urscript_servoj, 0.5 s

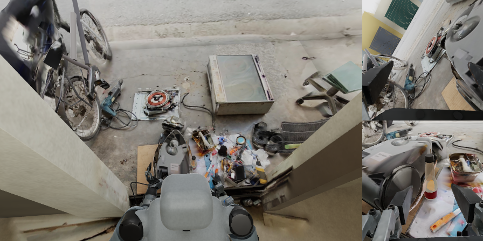R joints -128 72 38 134 11 3 -18, 274 -157 239, 84 41 -35, 44 -90 -1, 56. L joints 111 -53 -12 -133 39 19 -25, 351 167 296, 99 -12 -11, -16 -54 -83, 101. Camera -90 11 1511, 54 -1 -84, -3 -100 -1
servoj([-2.2363, 1.2492, 0.6706, 2.3413, 0.1894, 0.0453, -0.3169]) # right
rq_move(114) # right
servoj([1.9362, -0.9259, -0.2084, -2.3257, 0.6725, 0.3394, -0.4392]) # left
rq_move(0) # left

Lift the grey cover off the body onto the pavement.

servoj([-2.1910, 1.2813, 0.4276, 2.2802, 0.0007, 0.1273, -0.1946]) # right
rq_move(117) # right
servoj([2.1237, -0.8891, -0.0639, -2.1702, 1.0696, 0.4992, -0.5960]) # left
